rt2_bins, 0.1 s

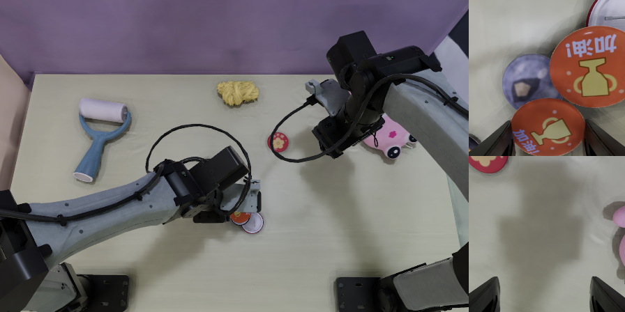R 295 -209 122, -1 0 -100, 56 -83 -1, 64. L 193 27 24, 11 -22 -97, -99 -1 -11, 49. Camera 63 -12 744, 30 1 -95, 1 -100 -1

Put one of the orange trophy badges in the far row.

0 128 128 128 128 128 128 86 129 127 132 125 126 129 141
